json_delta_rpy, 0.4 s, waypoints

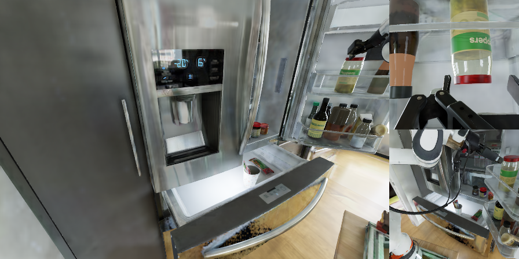R 299 -472 478, 34 -79 -50, 92 39 0, 74. Camera 257 531 499, 66 -61 -43, -69 -73 -2

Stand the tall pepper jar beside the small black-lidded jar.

{"arm": {"position": {"x": 4.5, "y": -11.9, "z": -7.7}, "grip": 1.00}}
